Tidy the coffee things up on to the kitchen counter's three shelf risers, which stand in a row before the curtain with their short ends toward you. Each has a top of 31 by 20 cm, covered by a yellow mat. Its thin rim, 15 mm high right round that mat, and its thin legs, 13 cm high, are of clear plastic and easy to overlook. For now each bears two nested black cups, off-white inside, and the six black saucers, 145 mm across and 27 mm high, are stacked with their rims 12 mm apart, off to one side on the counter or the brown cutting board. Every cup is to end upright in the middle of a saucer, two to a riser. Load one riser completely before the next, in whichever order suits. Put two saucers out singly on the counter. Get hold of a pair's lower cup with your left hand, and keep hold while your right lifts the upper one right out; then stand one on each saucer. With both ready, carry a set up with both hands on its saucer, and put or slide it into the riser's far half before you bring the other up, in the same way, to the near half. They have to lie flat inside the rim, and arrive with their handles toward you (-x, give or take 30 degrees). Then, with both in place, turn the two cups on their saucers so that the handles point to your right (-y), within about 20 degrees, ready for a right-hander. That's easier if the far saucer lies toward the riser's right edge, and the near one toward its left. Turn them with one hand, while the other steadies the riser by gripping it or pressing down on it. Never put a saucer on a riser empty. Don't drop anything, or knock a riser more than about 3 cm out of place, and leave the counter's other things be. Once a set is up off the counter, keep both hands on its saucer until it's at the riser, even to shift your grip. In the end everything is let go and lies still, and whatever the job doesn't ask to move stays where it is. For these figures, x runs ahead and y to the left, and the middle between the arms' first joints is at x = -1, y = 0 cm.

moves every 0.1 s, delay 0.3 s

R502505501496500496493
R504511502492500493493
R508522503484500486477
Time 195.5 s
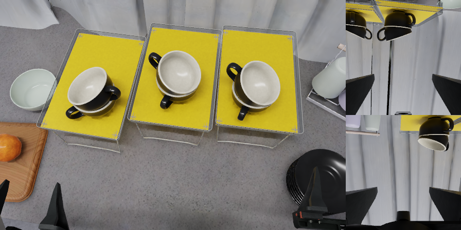C565 R570614275509507599400499509089 L438616273505515599400504505090

R510531503479500481481
R513537504475499476468
R515540504472499474477
R516539504472499472466
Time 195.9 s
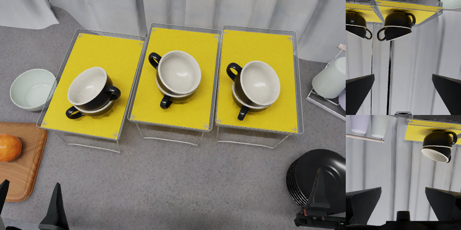C565 R573618276511519598401511509071 L438616273505515599400504505090

R517537504473500472476
R517536504473500472480
R518535504473500472491
R518536504473500473500
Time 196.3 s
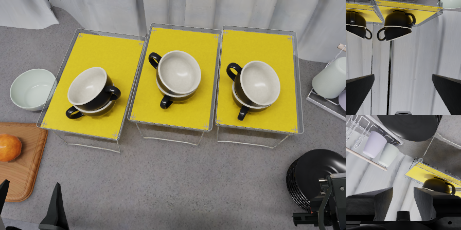C565 R578633277521548585409542499030 L438616273505515599400504505090

R518536504474500473500
R520537506475500474500
R521539508476500476500
R520537510485500484500
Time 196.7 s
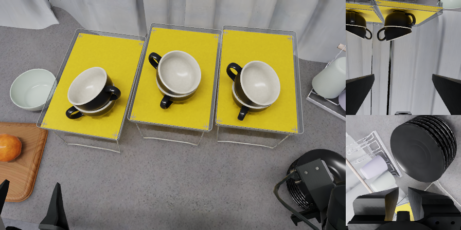C565 R584647279540566563428566477016 L438616273505515599400504505090

R518535511494499492500
R511526508
R504518506
R500514502
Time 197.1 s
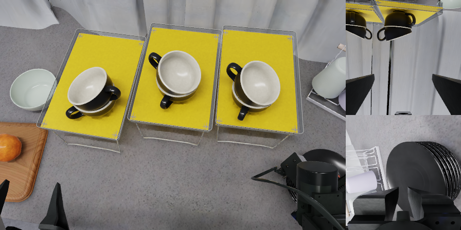C565 R590662282557568545446573458016 L438616273505515599400504505090

R498514499
R499509498
R498507496
R497507495497499502500
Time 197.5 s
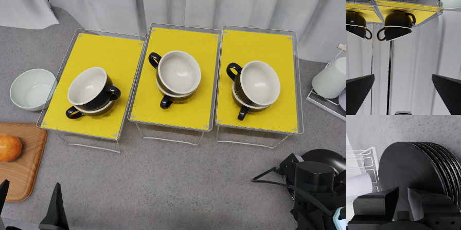C565 R593669285559566546448575459016 L438616273505515599400504505090

R497507495497499502500
R497507495497499502500
R497507495497499502500
R497507495497499502500
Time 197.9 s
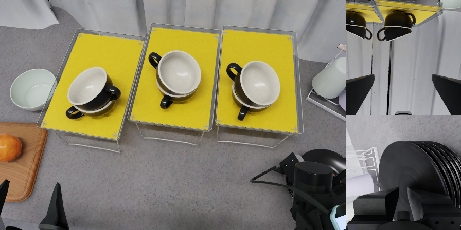C565 R593669285560565547449576461015 L438616273505515599400504505090

R498506496498499502500
R498505496
R497505497498499502500
R497506497497499502500
R494497494498499502500
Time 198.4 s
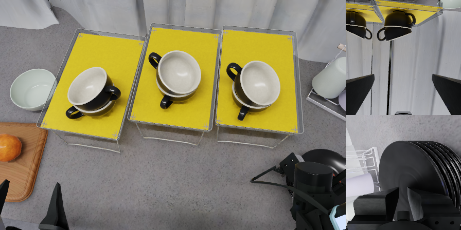C565 R593669285560565548449576461015 L438616273505515599400504505090

R491488492498499502500
R479479481
R470472474
R464478465500503498500
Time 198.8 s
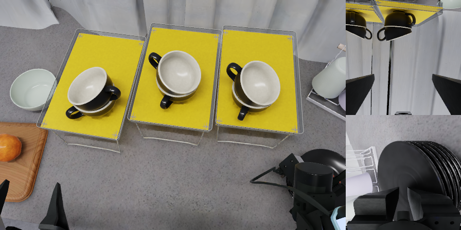C565 R591669284558567547447574458015 L438616273505515599400504505090

R464485462500504497500
R481498475501505497500
R499507491503505497500
R508506505505504498500
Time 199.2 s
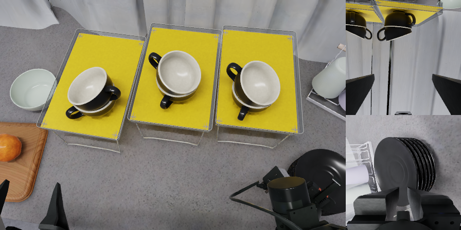C565 R577662274554570547447572454015 L438616273505515599400504505090

R509501513507502498500
R506497512506501498500
R503495509504500498500
R502494507503500498500
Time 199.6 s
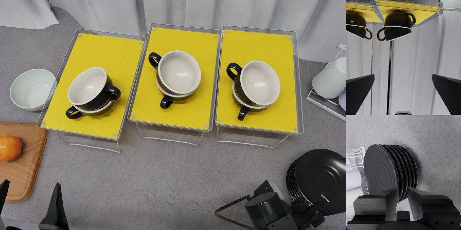C565 R575665268557570543446571455015 L438616273505515599400504505090

R502494505503501498500
R502494505504501498500
R502495505504501498500
R502495504503501498500
